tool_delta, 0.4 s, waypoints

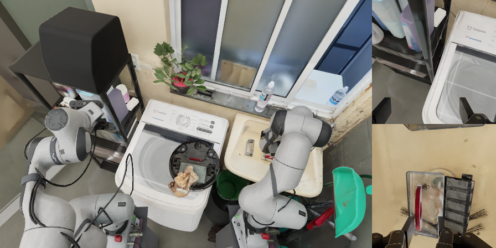R 601 1357 619, 19 98 -9, 32 2 95, 34. L -387 844 516, -1 88 47, 100 1 2, 88. Camera 1438, 0 85 53, 100 -1 0

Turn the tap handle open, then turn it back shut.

R475508343499486498499 L500500500500500500501
